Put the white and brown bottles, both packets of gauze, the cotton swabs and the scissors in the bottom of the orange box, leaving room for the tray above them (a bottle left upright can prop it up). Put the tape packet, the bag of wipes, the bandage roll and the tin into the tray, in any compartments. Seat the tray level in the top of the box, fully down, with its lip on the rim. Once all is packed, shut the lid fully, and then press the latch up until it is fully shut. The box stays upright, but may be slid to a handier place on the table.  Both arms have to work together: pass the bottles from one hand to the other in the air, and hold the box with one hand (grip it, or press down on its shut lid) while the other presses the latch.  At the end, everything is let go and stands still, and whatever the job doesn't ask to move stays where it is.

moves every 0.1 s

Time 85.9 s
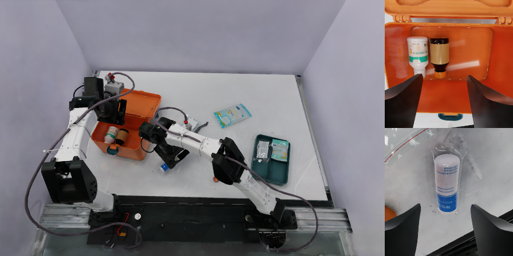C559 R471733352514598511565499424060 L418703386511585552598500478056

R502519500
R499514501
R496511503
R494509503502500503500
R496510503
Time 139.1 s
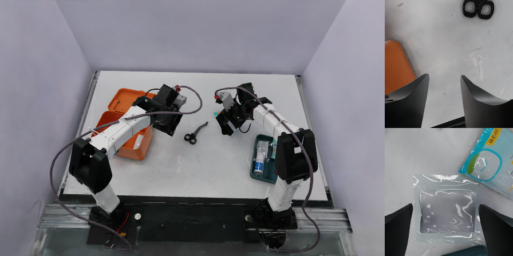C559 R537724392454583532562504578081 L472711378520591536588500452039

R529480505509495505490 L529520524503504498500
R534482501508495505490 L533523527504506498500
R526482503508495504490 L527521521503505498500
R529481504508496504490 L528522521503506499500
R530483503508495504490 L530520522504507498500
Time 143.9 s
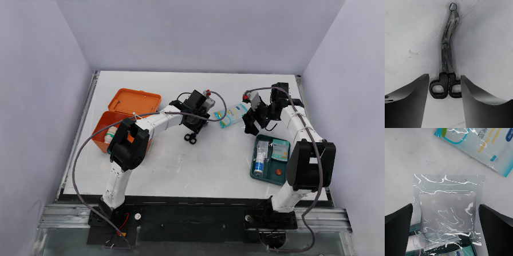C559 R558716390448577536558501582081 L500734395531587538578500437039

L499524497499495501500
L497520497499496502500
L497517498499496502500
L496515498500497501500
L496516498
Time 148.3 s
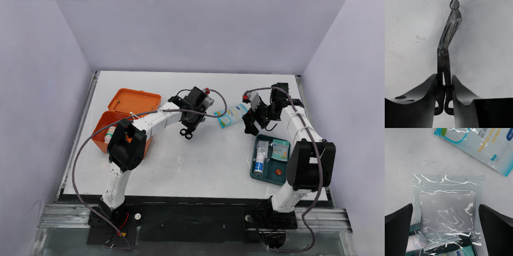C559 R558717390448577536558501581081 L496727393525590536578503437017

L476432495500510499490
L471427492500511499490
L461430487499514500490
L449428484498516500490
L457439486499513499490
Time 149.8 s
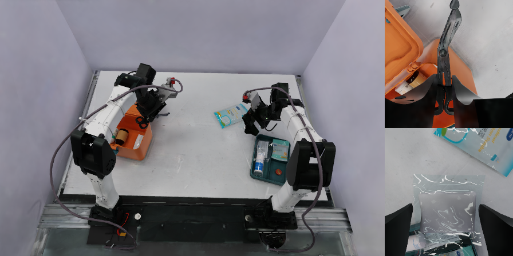C559 R558717390448577536558501581081 L453703388525594522557504418017

L461481481500513496490
L468482483501511496490
L469481483501512496490
L469482481501513496490
L463482480500513496490
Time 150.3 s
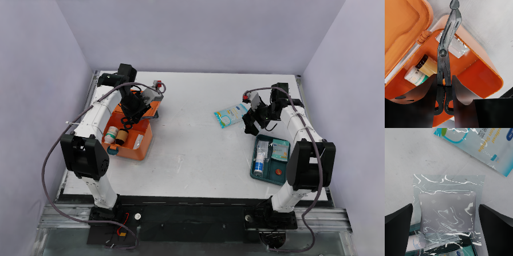C559 R558717390448577536558501581081 L438702386526595517550503413017

L469483482501510496490
L472490482501511495490
L475497481501512495490
L474501481500512495490
L481511486501509495490
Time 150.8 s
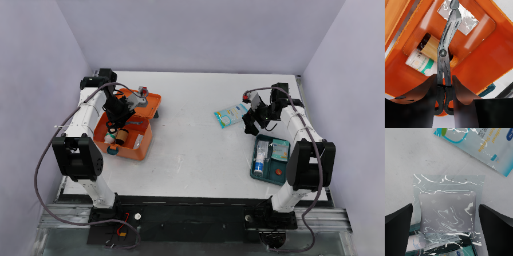C559 R558717390448577536558501581081 L423706382526596512543500410017

L495519490502507495490
L505527494503506494490
L508516501506504494490
L507515507509503494490
L507514509509502494490
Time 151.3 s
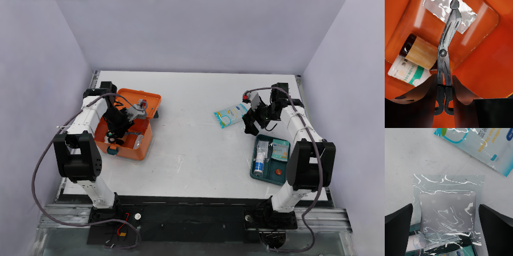C559 R558717390448577536558501581081 L421719378526596506540495408017

L507511507508502494490
L507510508507502494490
L507507509508502494490
L507508507506502494490
L507503506505502495490
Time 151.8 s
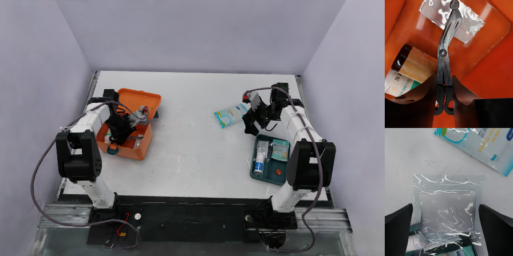C559 R558717390448577536558501581081 L421729378526596508539497408017

L507500507505502495490
L507501506504502495490
L507503503503502494490
L506503502502502494490
L507503503502502494490
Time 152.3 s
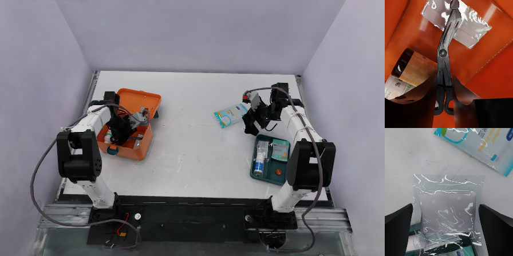C559 R558717390448577536558501581081 L421732379526596511539499408017

L507503503502502494490
L507504502502502494490
L507504502502502494490
L507503502502502494490
L507503502501502494490
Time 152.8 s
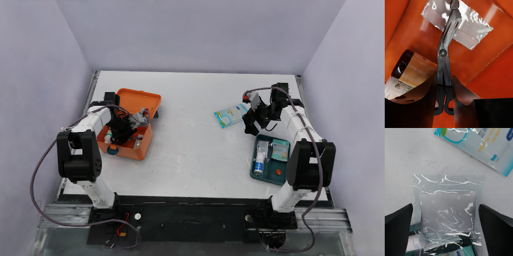C559 R558717390448577536558501581081 L421733379526596511539500408017

L507503502501502494490
L507503502501502494490
L507503502501502494490
L507503502501502494490
L507503502501502494490
L507503502501502494514
L507503502501502494512
L507503502501502494511
L506500502501501495500
L505497502501501496500
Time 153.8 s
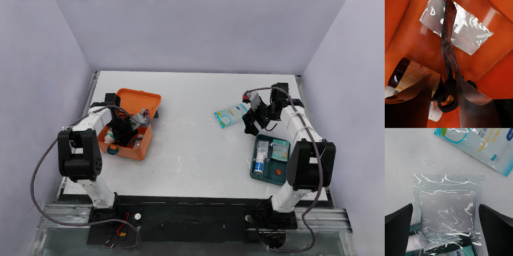C559 R558717390448577536558501581081 L422735380529595511538499407028

L503496501501501497500
L502480500499492499500
L500465500497484501500
L501451500497476502500
L503443500497471504500
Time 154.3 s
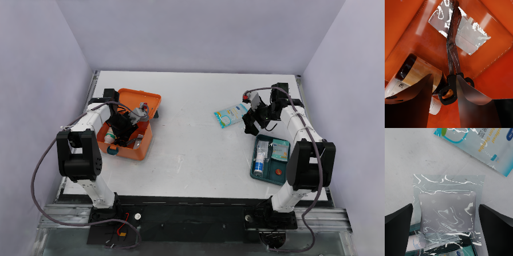C559 R558717390448577536558501581081 L423728382530594514548498412028

L508445496496469505512
L513447493495468505512
L521453492495467505509
L526457492496466506500
L531461493497465506500
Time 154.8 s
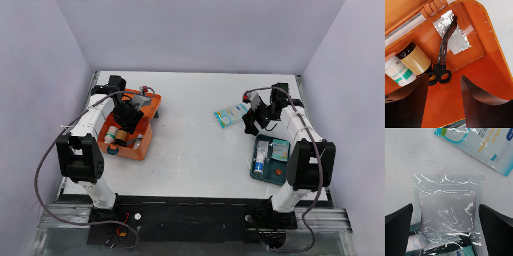C559 R558717390448577536558501581081 L431713382522596518573495432040

L534464494499465506500
L523472495500472505500
L522476497500471505500
L523478498500469505500
L519490501501469505500
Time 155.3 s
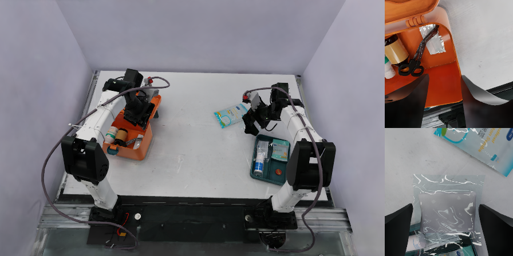C559 R558717390448577536558501581081 L444705381514596522590496456040

L515505500501471504500
L502521499501477504500
L496526502502483504500
L495523506504489504500
L497509510507493503500
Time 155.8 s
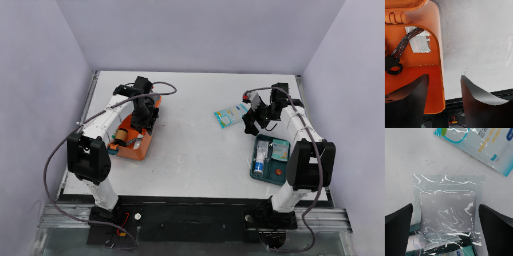C559 R558717390448577536558501581081 L447714378509598519596496474040

L498505512507495503500
L498504510507496503500
L497505508506496504500
L496506506505496504500
L496504507505497504500
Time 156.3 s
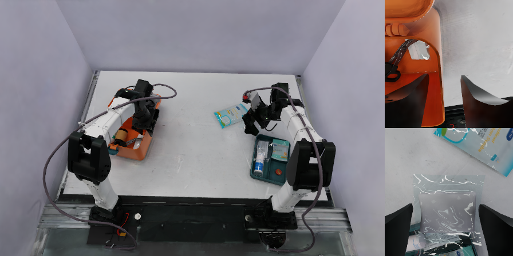C559 R558717390448577536558501581081 L447718379509598520597496475040

L496504507505497504500
L496504506505497504500
L496504506505497504500
L496501506505497504500
L496498506505497504500
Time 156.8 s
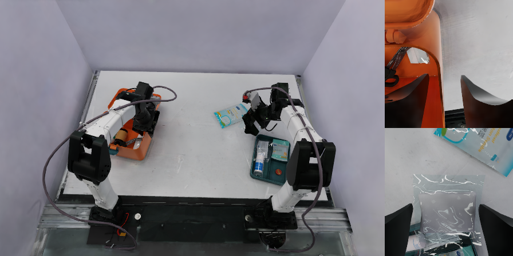C559 R558717390448577536558501581081 L447721379509597521597496475040

L496496506505497504500
L496495505504497504500
L496495505504497504500
L496496504504497504500
L497495504504497503500
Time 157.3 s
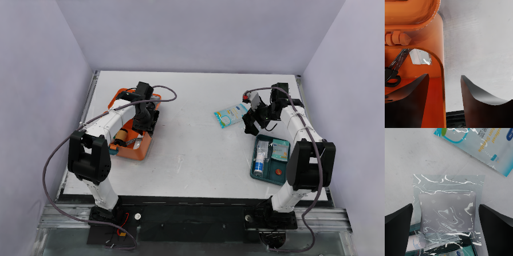C559 R558717390448577536558501581081 L447721380507597522597498476040

L498496503503498502500
L500496502
L500496501
L501496500
L501496500
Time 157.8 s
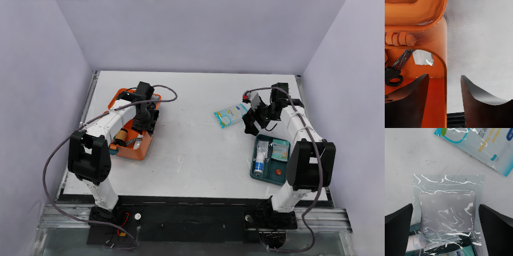C559 R558717390448577536558501581081 L446720381504597524598501478040

L501496500
L501498500
hold
hold
hold
L500500500500500500460
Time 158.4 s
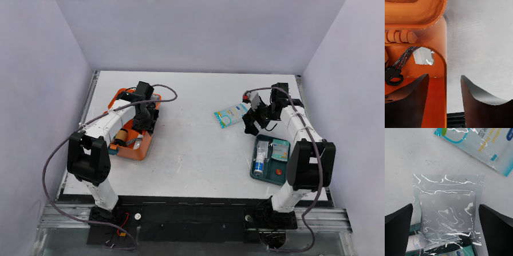C559 R558717390448577536558501581081 L446719381505597525598501478040

L500500500500500500460
L500500500500500500474
hold
hold
hold
L512500496
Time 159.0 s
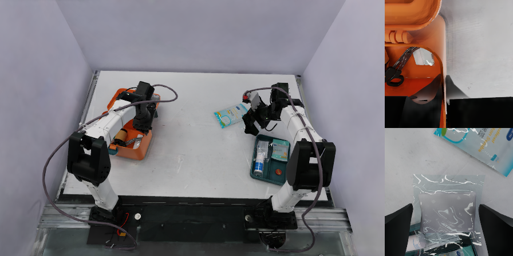C559 R558717390448577536558501581081 L446719381504597526597502477002

L525500493499497499499
L535500490499496499499
L544500488499495498499
L546499489499494497499
L545499491499493497499
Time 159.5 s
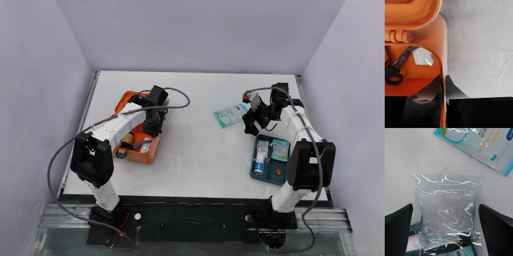C559 R558717390448577536558501581081 L457719377502596526598504479002

L544500493499492497499
L544500493499492497499
L544500492499492498499
L545499492499492498499
L546499492499493497499
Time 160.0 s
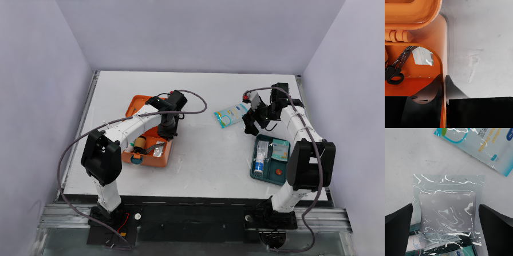C559 R558717390448577536558501581081 L472719373500596526599504485002

L545499492499493498499
L543499492499493498499
L540500493500492498499
L532500494500493498499
L526500496500494498499
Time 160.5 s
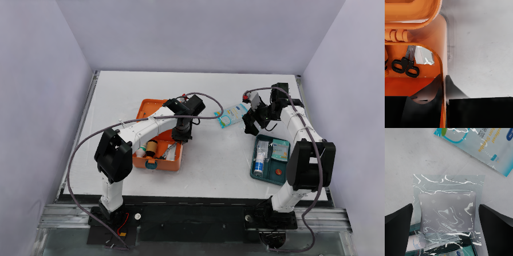C559 R558717390448577536558501581081 L485719369499596526599504489002

L523500498500495498499
L519500499500496498499
L518500499500497498499
L518500499500497498499
L519500499500497498499
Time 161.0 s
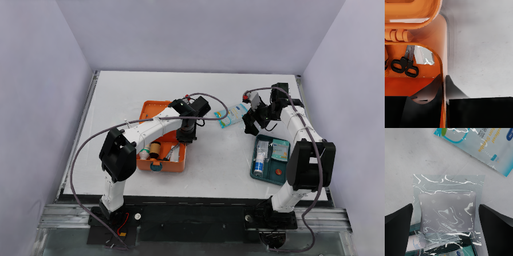C559 R558717390448577536558501581081 L489719368498596527600504493002

L519500499500497498499
L519500498
L518500498500498498499
L516500499
L513500500
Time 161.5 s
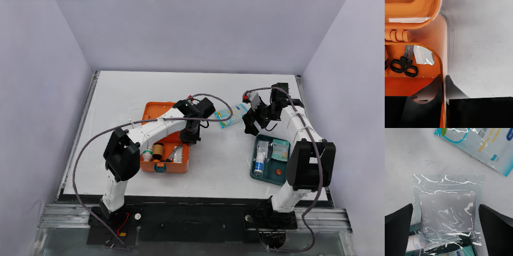C559 R558717390448577536558501581081 L492719367497596527600504494002

L511500501
L510500501
L510500501
L509500501
L507500500
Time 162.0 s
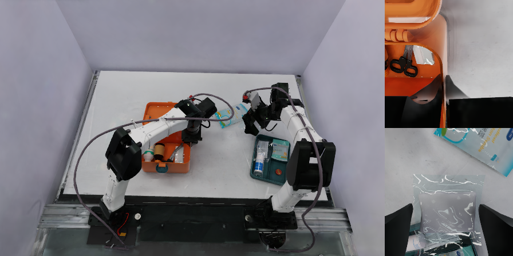C559 R558717390448577536558501581081 L494719367497596527600504496002

L505500500
L504500500
L504500501
L504500501
L503500501
L503500501
L503500501
L503500501
L503500501
L503500501
L503500501
L503500501
L503500501
L503500501
L503500500
L502500501
hold
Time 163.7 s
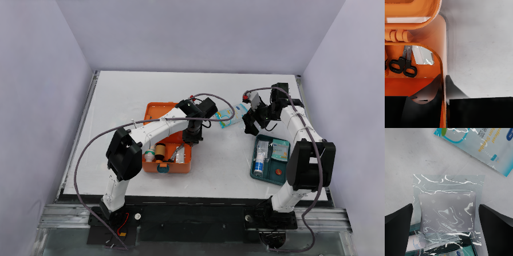C559 R558717390448577536558501581081 L494719367498596526600503495002

hold
hold
L500500500500500500534
L500500500500500500534
L497500500500500501528
L486503498499500507500
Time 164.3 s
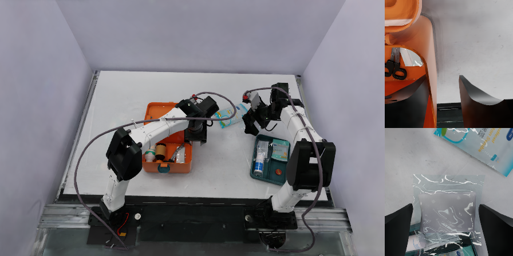C559 R558717390448577536558501581081 L499718368506596527600495495035

L483504497499499508500
L483504497499499508500
L484504497499499508500
L485488498499500507500
L488470499500500505500
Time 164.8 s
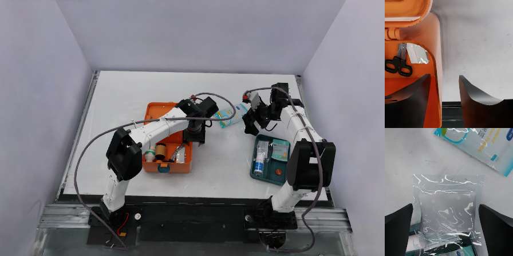C559 R558717390448577536558501581081 L497717367502597526600499495035

L489455499501500503500
L487448497
L471462491503502503500
L458474487504503503500
L448482485506504503500
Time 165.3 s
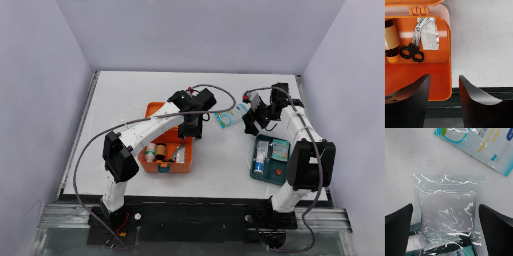C559 R558717390448577536558501581081 L491704364500596527600502494035

L460479493508503499500
L464478501512504496465
L465485504513504496465
L458492502513505497477
L468491504512504497500
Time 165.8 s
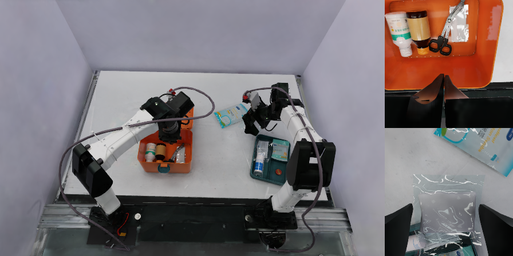C559 R558717390448577536558501581081 L474700360502594535600502491000

L469489506514505496500
L468492507514505496500
L459497506514505497500
L468494507512504497500
L470492508513505496500
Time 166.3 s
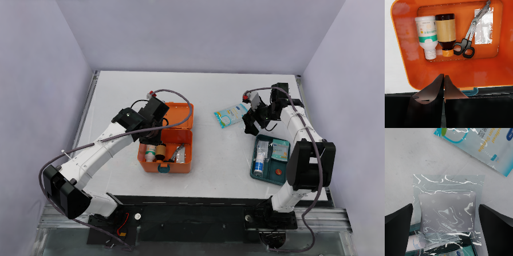C559 R558717390448577536558501581081 L459698359505589545599500488000

L470494507513506496500
L461499504513506497500
L472496503511506496500
L475494505512508496500
L474495506512509496500
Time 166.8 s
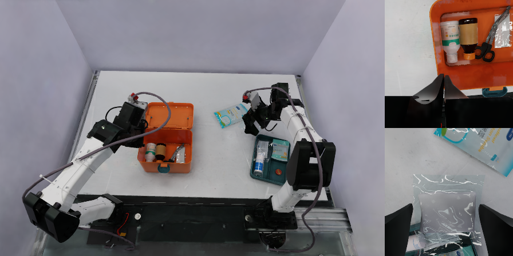C559 R558717390448577536558501581081 L444698359507584554599500486000

L465500504512508496500
L474497503511508497500
L476494504513510497500
L476495506513511497500
L469498505513510497500
